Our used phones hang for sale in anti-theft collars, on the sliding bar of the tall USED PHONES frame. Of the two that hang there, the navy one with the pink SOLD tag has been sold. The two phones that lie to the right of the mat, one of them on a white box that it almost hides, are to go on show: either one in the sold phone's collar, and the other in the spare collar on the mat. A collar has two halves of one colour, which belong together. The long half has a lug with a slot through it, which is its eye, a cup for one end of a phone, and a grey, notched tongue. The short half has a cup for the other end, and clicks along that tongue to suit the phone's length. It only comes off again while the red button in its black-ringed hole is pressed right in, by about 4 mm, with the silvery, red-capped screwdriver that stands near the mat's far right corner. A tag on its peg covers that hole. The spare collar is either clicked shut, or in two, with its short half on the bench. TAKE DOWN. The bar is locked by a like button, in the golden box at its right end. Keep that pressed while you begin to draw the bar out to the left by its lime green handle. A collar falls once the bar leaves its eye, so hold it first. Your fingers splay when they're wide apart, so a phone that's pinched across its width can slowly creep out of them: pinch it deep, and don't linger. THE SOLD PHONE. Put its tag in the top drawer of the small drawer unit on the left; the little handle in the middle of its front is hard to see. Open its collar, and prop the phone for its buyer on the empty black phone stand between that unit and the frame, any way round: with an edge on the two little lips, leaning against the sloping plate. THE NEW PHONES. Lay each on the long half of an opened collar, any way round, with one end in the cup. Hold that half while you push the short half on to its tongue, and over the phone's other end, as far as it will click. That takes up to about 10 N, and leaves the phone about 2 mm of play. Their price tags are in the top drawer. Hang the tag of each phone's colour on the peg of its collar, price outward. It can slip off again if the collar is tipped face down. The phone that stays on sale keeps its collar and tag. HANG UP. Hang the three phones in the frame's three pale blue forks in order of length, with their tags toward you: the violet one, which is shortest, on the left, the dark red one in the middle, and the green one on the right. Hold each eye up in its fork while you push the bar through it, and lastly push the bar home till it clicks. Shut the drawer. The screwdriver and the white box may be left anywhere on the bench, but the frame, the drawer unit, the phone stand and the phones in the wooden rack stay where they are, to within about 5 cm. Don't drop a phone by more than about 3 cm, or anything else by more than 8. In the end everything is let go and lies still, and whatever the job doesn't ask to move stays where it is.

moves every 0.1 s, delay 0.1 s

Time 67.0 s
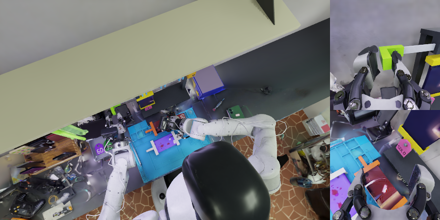C575 R490772314414541530522478595089e623743290 L439720313478472594597499523022e437745175

R499488496501516523500
R499489497502515519500
R498491500502513516500
R496492501502511514500
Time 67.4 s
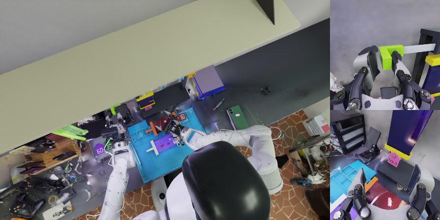C575 R490764315415511552550485585089e622753279 L439720313478472594597499523022e437745175

R496493504503511512500
R494491506503512512500e479525468
R492491509504513511500e473526464
R492492511504514511500
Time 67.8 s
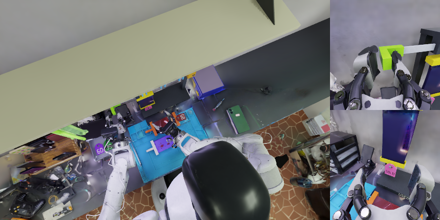C575 R488759317424492565566492575089e614762270 L439720313478472594597499523022e437745175

R488491515506514509500
R485490518507515507500
R482487522508516507509e446510468
R480485524509517507509e438506463
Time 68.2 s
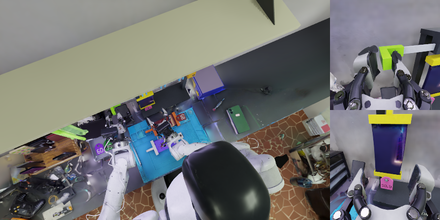C575 R484753323442475577581494559090e598767261 L439720313478472594597499523022e437745175

R487495519504514505509
R491499513502509502500
R496498507502504501500
R499498503e493500491
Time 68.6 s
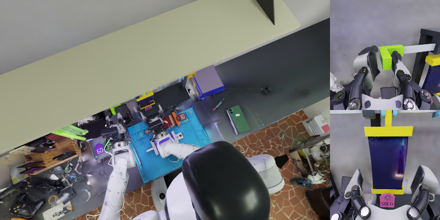C575 R480749329457466584590496544100e581768251 L439720313478472594597499523022e437745175

Re497501491
R502502501
hold
hold
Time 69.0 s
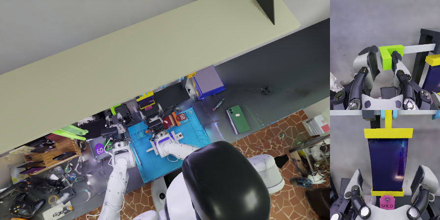C575 R480749329457466584590496544100e580768250 L439720313478472594597499523022e437745175

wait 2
R497500507
R495500513
R492499519e483496496
R490498522e480494496
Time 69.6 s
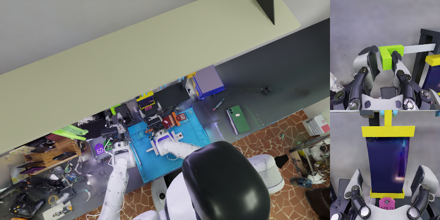C575 R478749332457466583589495545100e578768251 L439720313478472594597499523022e437745175

R494501520
R495500515
R496498508500501500468
R498499503500501500468
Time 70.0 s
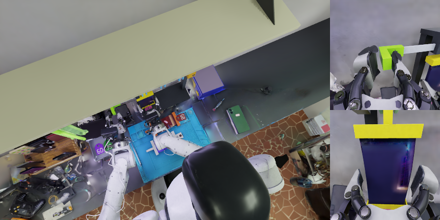C575 R475750339457466584590496544095e573766251 L439720313478472594597499523022e437745175

R499499501500500500479
R500499501500500500480
R500499501500500500480
hold
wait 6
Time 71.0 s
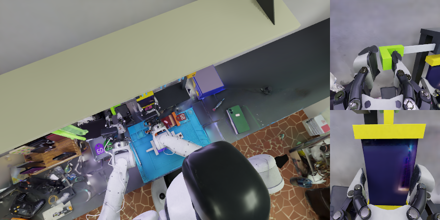C575 R475750339458467584590496544089e572766251 L439720313478472594597499523022e437745174

hold
L494500497
L487500494
L476500489
L468500486
L462500483
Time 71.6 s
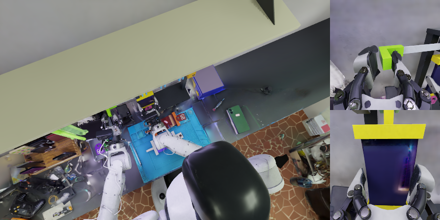C575 R475750339458467584590496544089e572766251 L432720310478473594597498522022e436742171

L460500482
L460500482e499489483
L460500482e500491485
L458500481
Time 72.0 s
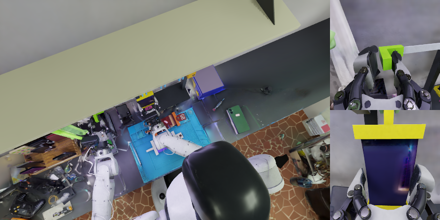C575 R475749339458466584590496544089e572766251 L415720302478473594598498522022e434735163

L459500482
L461500483
L463500483
L471500487
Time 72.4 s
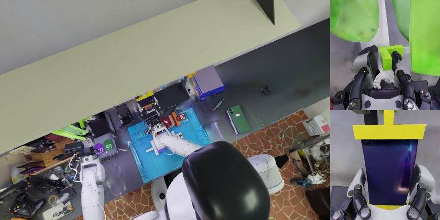C575 R475749339458466584590496544089e572766251 L402720296478473594597498522022e433732159

L479500491e501500497
L489500495e502503499
L496500498
hold
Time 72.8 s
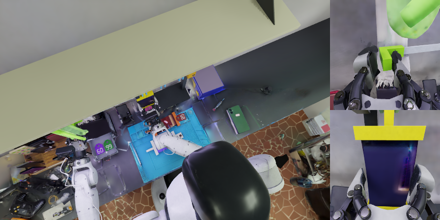C575 R475750339458467584590496544089e572766251 L394720293477473593597499523022e433730158

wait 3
R503500493
R506500487
R512502473499498499490
R517503464498495499490
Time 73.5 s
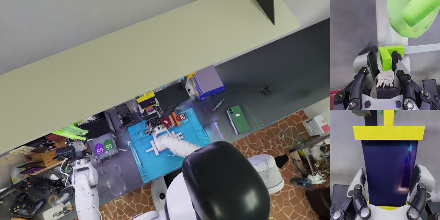C575 R477749336457467584590495544089e576767249 L394720293477473593597499523022e433730158

R521505462494488496490e547512472
R523507465490482493490e559509477
R530507468488480491490 L505500502
R531506468489478489490 L511500505
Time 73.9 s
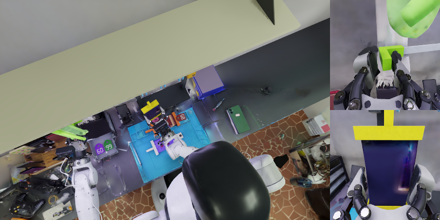C575 R485753321435483574576494565089e598770242 L394720293477473593597499523022e433731158

R528506467491480486490 L525500511
R525508468493482483490 L537499516
R521511468495482480490 L546499520
R520512469496482478490 L548499521
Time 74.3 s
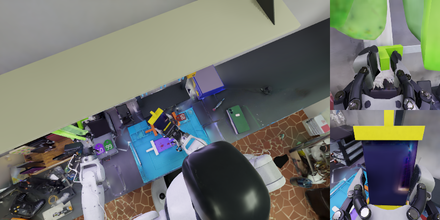C575 R492758308417507555555489583089e618767246 L404720297476473593597499524022e434734160

R519513468497482476490e524488517 L547499520e511522515
R519511469498482476490e515490518 L545498519e512523516
R519511469497482477490 L533498514
R519511469497482476490 L523498510
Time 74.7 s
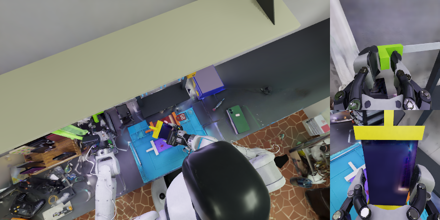C575 R500768291415545526519480596089e627763255 L422721306477473593597499524022e438742166

R518512470497482476490 L512498505501500499519
R516512469497481477490 L506498502501500499519
R517512468497481477490 L504500495500500500512
R517512467497481476490 L505501489
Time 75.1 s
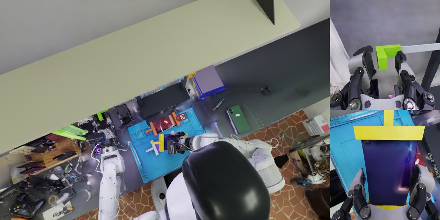C575 R507775278431572504489484598089e623760266 L425721307477472593597498523039e439743167

R515511472498484479490e481462574 L510505479500502500500
R514511479500485481490e482448577 L513508472500503500500
R514515487501487483490 L510511477499508500500
R511517489501490486490 L507511485499513500500
